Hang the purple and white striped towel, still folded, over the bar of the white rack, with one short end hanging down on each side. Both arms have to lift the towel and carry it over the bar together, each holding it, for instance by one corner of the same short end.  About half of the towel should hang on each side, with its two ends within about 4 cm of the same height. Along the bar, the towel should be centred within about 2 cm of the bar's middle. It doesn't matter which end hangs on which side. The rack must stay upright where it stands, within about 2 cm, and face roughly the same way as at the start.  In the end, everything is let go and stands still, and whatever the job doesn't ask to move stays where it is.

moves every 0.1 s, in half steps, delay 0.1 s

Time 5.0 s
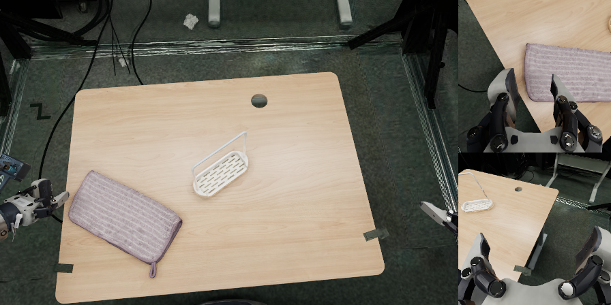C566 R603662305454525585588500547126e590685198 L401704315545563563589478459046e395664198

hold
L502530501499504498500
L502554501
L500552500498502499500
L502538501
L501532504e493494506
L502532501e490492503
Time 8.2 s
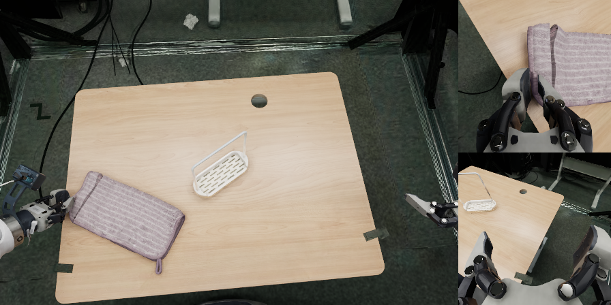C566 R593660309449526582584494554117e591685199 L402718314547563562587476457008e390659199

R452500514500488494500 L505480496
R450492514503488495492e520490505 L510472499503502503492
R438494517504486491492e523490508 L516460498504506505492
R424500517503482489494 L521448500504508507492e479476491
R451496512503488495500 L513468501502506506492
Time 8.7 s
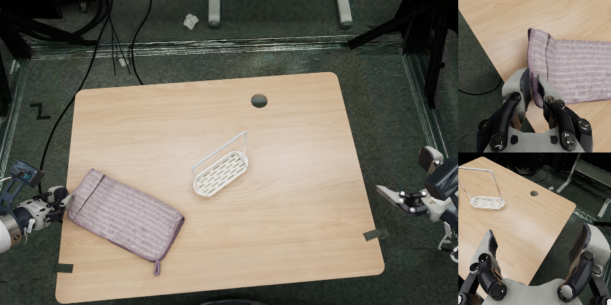C566 R578660313442529576576487563107e596683201 L405710314547563562587480455008e388657197

R451494512505488495492 L516474498504510505493
R438496516504486491492e526488518 L522468498504512507492
R424494517504482491495e534484524 L527456501507516510492
R451498510502488493500 L516470499504510507492
R451498510502488493491 L513476501504510507492
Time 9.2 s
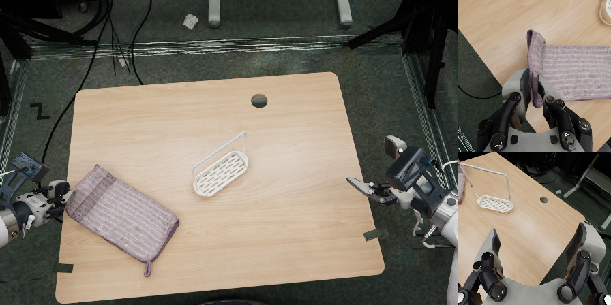C566 R564660317436531570567480571099e600681206 L409702314548564560584487447008e385653197

R437496512504486491491 L517474501507512509492
R425496513506482490495e527484536 L521468502507516509492
R450496508503488495500e531480520 L515478502504510505492
R454502505502488493492 L513484501505510505492
R438502507504486491492 L518484499507514509492
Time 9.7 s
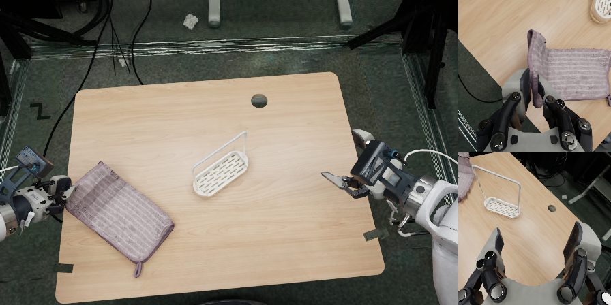C566 R551659319431534563558474577089e604678213 L413696314550564559579495439008e384651198

R423498507503482489494 L521478500507516509492
R452498505502488493500e520480534 L515484500504510505492
R454498505502490493492e521480531 L513490501505510505492e487480504
R440502502503486489492 L516490499507514509492e485478506
R423500501505482488495 L518488497507516510492
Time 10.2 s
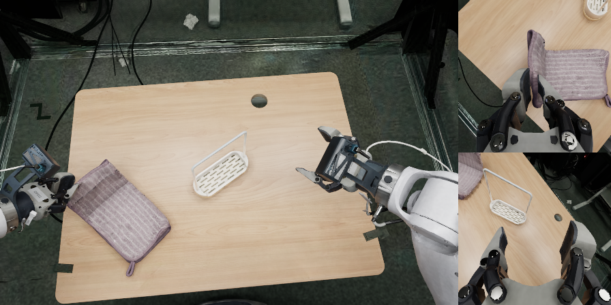C566 R536659321426538556546468583078e607675222 L416692315551564557573503431008e382649199

R453500503502488493500 L514490498505510505492
R452500501502488493500e500488537 L515490500505510505492
R438502503504486491500e497486547 L516488499508514506492
R425502498504482491500 L521484500510516506492e486476508
R452500499502488493500 L515492500505510505492e483470505
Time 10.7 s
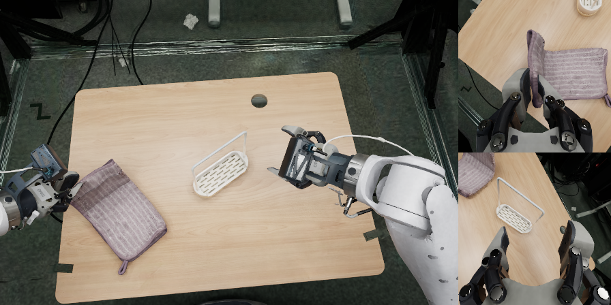C566 R521660321423543548532462587075e605673233 L419689315554564555564512424008e381647200

R452502499502488493493 L512494499506510507492
R438506501504486491493 L516490499508512506492
R425508498503482489500e472488554 L520486498510514506492
R452504499502488493500e492484538 L516490499507510502492e487476506
R454506500504488493500 L516492499507510502492e485472506
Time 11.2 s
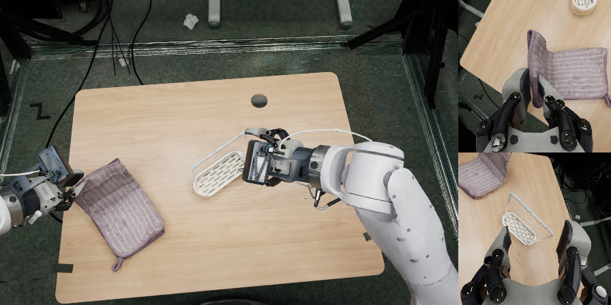C566 R506661320421548539519458589069e598672244 L422687315555563555556521420008e379644201

R440510500504486491500 L514492498508512506492
R424510497503482489500 L520490498510514506492
R454506499502490493500 L516492499507510502492
R454508499502490493494e486480533 L516494499507510502492e490478507
R442514500504486491494e478474541 L518494499509512504492e488472508
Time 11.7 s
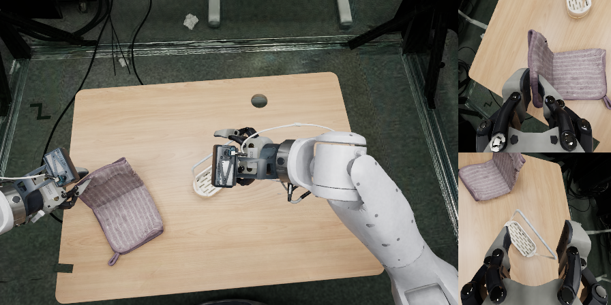C566 R493664320421552531506455589068e591670253 L426684316558561554548529417008e378641203

R429514497505482488500 L516494498510514506492
R453508497502488493500 L514496498505510503492
R454508499502490493500 L512494499507510502492
R442514500504486491500e469472538 L515496500510512506492e494482508
R432514494504484491500e466464543 L516496499509512504492e492478508
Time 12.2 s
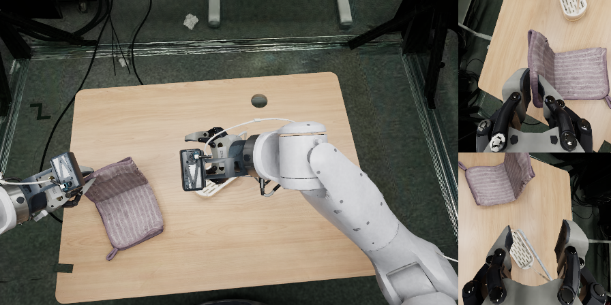C566 R478667319421557524492453588064e584666261 L429683316561559554538538416008e377638204

R458512499504490491500 L510498499505508505492
R464510498502492493493 L508500498505506503492
R464508498503492495493 L508500498505508503492
R463508496501492496500e489468526 L510500497504508501492
R472506497501494496500e497462526 L508500500504506501492e494482508
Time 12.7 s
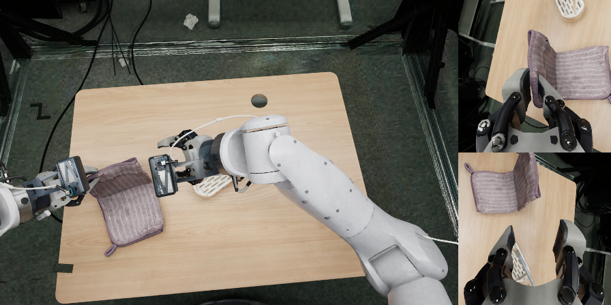C566 R467669318423561518481452585057e577661268 L431682317563558553530544416008e376636206

R482508503503496495500 L506502498e492478508
R484506501501496498500 L501502498501504502492
R485504498501496498500e498476515
R487502499501496498500e503470518 L502500499501502502492
R490504503 L503502497502504501492
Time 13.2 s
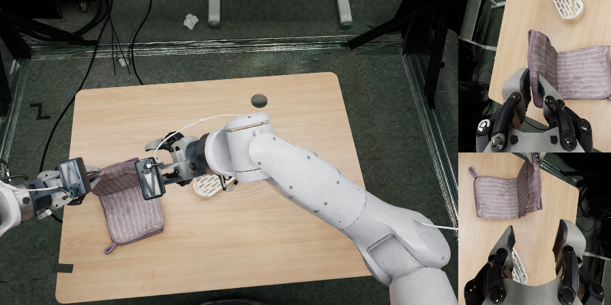C566 R462671318424563515476451584057e575655272 L432682317563557552527547416008e375634207

R490504503501498496500 L505502496
R489502499 L505502496e495484505
R494500500e503482510 L503502497e495484504
Re506484507
R503500503
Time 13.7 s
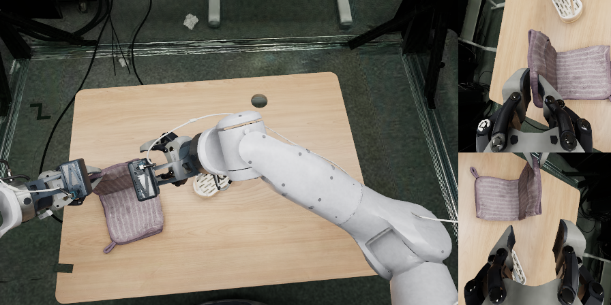C566 R460671317425564514474452584057e574652274 L433682317564557552526547416008e375632207

hold
hold
hold
hold
hold
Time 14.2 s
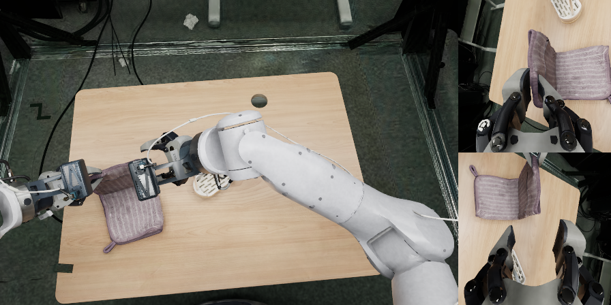C566 R460671318425565514474451583057e574651274 L433682317564557552526547416008e375632207

hold
hold
R479522506
R459540510500498500500
R461540503
R469536500498498501491
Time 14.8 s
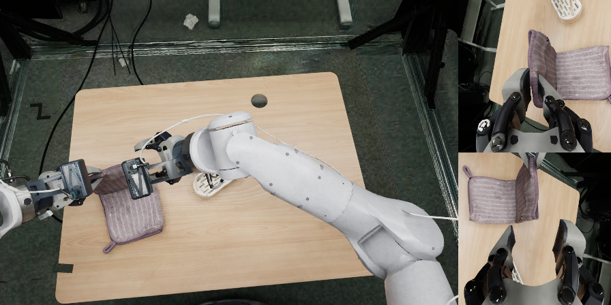C566 R455675319425564515474451583057e571652275 L433682317564557552526548416008e375632207

R471532502498500501491e481490507
R473532499498500499494e484486509
R481522505
R482516503
R484514502500500500489
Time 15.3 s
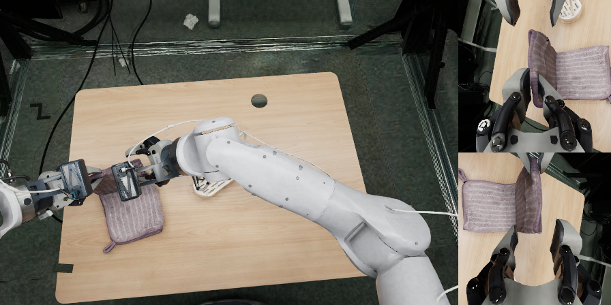C566 R449682320425564514474451583048e566651276 L433682317564557552526548416008e375632207

R488512501500500500489
R490512501500500500494e495490505
R489512499e495488505
R490510501
R492506500
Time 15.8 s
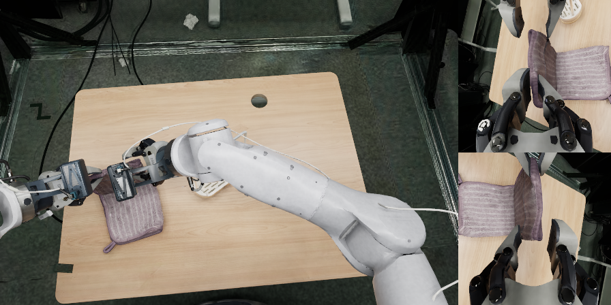C566 R446684321425564514474451583038e564650276 L433682317564557552526548416008e375632207

R494504500500500500462
R496504499500500500462
R495502497500498500475
R497502497500498500493e501492504
R497500497500500500493
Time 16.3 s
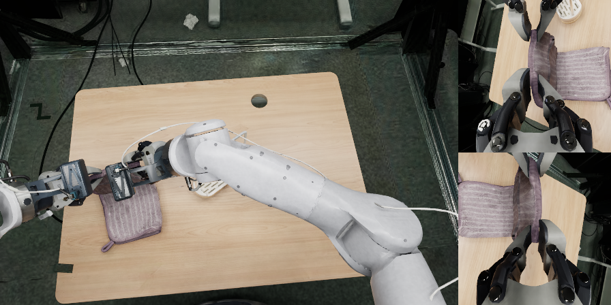C566 R445685321425564514474451583008e563649276 L433682317564557552526547416008e375632207

R499500496500500500493
R499500496
hold
hold
hold
R502472499504498501493 L502472501505500503493
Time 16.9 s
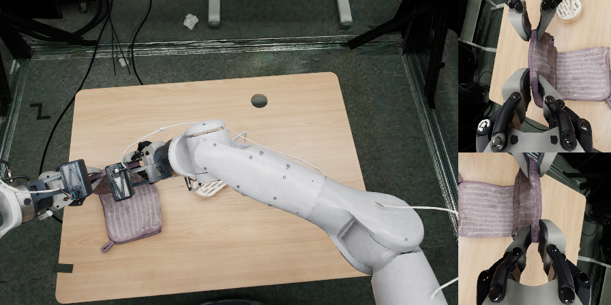C566 R445685321425564514474451583008e563648277 L433682317564557552526547416008e374631207

R502446501509496504493 L505444503509498504493
R509408510516494506493 L514408506516496506493
R515390510518494505493 L521392507521496507493
R523382514521494507493 L529382508523496506493
R527384515521494507493 L532384512521496509493
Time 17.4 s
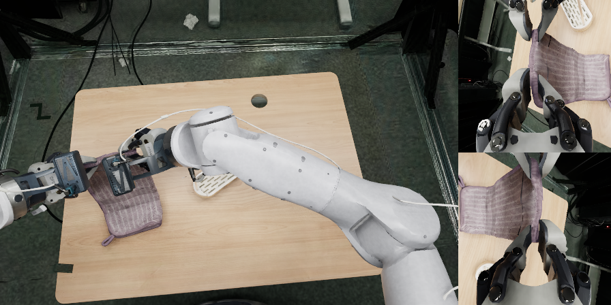C566 R447667323422560518473442577008e567643279 L435664318560554560527557422008e372624205

R532386518521494507493 L539384512521496509493
R535384519521494509493 L539384514523496508493
R537386521521492509493 L544384515525496507493
R540388522523492508493 L548386516523494508493
R543390525521494509493 L552388516523494506493
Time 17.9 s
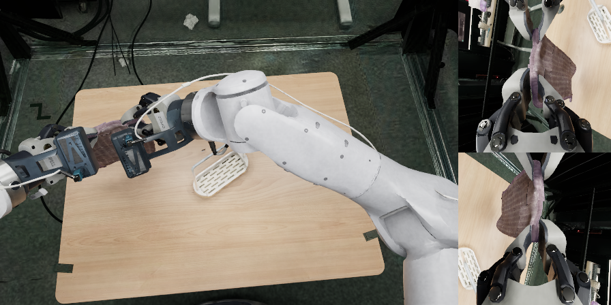C566 R456640327417551522473428563008e575633280 L444637321552547572525572435008e373622209

R546390524519494509493e539438499 L555388518521496507493
R551394527517494508493e543434496 L561392518519496507493
R557398532518494505493 L568394518519496507493
R568412535519492507493 L581410521519496507493
R577420538517492510493 L589420527521494507493e567508618
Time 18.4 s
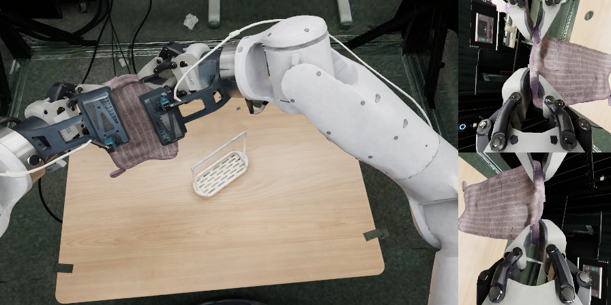C566 R469614333412541523474416548008e585621279 L457611327543538582524583450008e380628229

R577458536510494507493e547468483 L588456525514494506493e568510599
R569486532507496504493e546470481 L581486523509496504493
R567506533509496502493 L577504524505498503493
R541506522 L551504512
R541516520500498500493 L547514512500500500493
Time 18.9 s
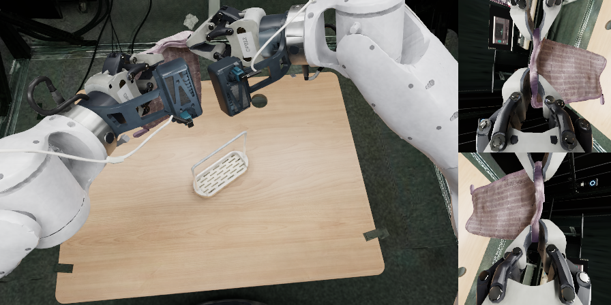C566 R486606341408534522476411539008e595616275 L476604333536531588523589460008e394630250

R550528521498494499493e521480488 L557526519500496500493
R555530524e523476485 L564534519498496501493
R531548514494498493493 L538548510493500496493
R507566504492500492493 L515564502490502493493
R498580501489500491493 L504578499488502493493
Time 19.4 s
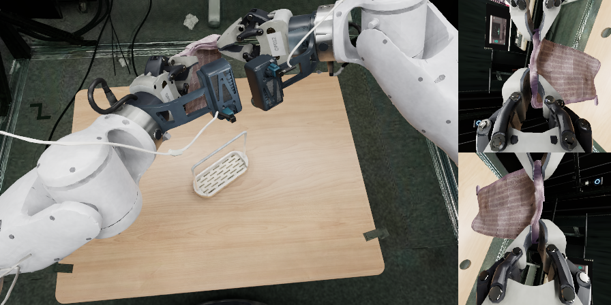C566 R496614345408535518474412540008e599614273 L486612337534532588525587458008e402633255

R499556496492500494493 L503554497493502496493
R499552496493500496493 L505550496493502496493
R499564496493500496493e504500499 L505562496493502496493
R499582496490500493493e502502499 L503578495490502494493
R506580490492500492493 L509578489493502496493
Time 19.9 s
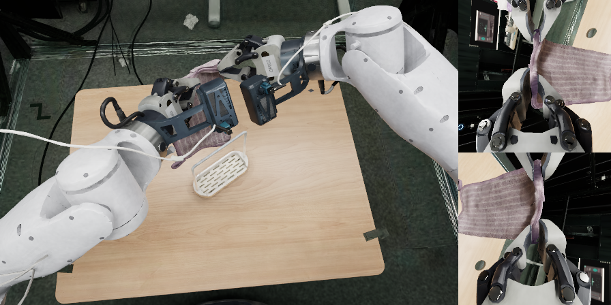C566 R496630345410541516471417547008e600617273 L486627337536537586529583452008e401640251

R506574486 L512574484495500497493
R508568485 L514568484
R518556470495498497493 L525554470496502499493
R531546456495498495493 L535544455495502497493
R526534461 L534532459495502497493
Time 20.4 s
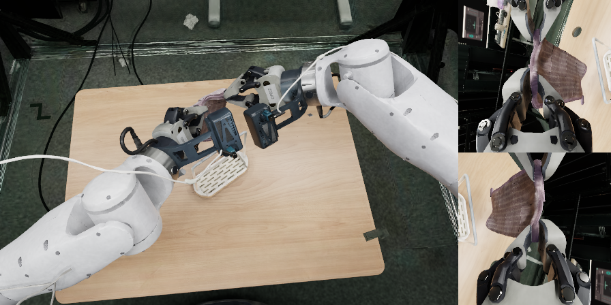C566 R499645340411544514468420550008e604621270 L489642333536539584531580449008e400646246

R529522456498500499493 L536520457
R539514447498500499493 L543510446498502499493
R538510450 L544508448
R533524453 L539522454
R533540453e538504458 L538538452
